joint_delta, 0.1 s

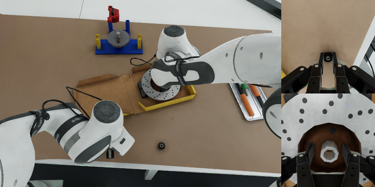R joints 20 20 11 -119 -5 140 106, 504 -95 15, 1 1 -100, -95 -33 -1, 57. L joints -13 -19 -52 -159 -20 142 38, 198 109 17, -1 7 -100, -99 -15 0, 19. Camera -9 7 837, 49 -1 -87, 4 -100 4

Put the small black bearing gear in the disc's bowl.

R498498501500503491497501 L499498501500499498501481
